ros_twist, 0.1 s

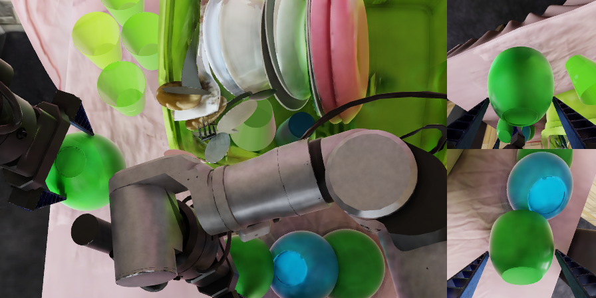R 196 -5 68, -11 -41 -91, -88 -37 28, 102. L 350 227 117, -7 -25 -97, 93 -37 3, 102. Camera 179 6 974, 22 0 -98, -1 -100 0

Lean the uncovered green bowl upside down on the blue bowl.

right_twist: {linear: {x: 0.002, y: 0.037, z: 0.086}, angular: {x: -0.02, y: 0.01, z: -0.01}}
right_gripper: {position: 0.103}
left_twist: {linear: {x: -0.191, y: -0.019, z: 0.037}, angular: {x: -0.55, y: -0.15, z: -0.30}}
left_gripper: {position: 0.062}
